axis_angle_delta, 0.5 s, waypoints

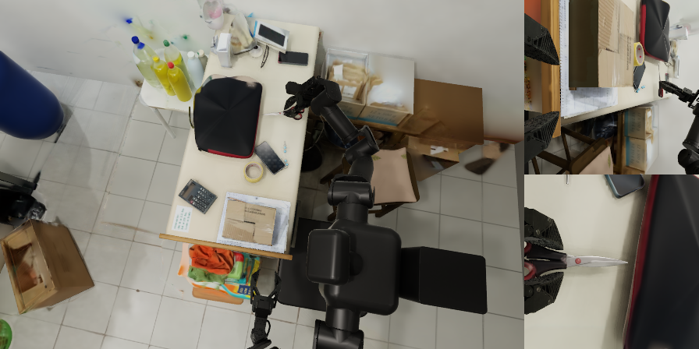R 264 -685 53, 48 14 -87, 27 -96 -1, 31. L 238 73 106, 0 -88 -47, -100 0 0, 62. Camera 272 34 1415, 4 -27 -96, -99 -16 0

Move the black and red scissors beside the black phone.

right position: -2.1 13.5 1.8; rotation: -0.02 -0.02 1.00 14.0; gripper: 0.0
left position: 0.0 0.0 0.0; rotation: 0.91 -0.12 -0.40 0.1; gripper: 6.2
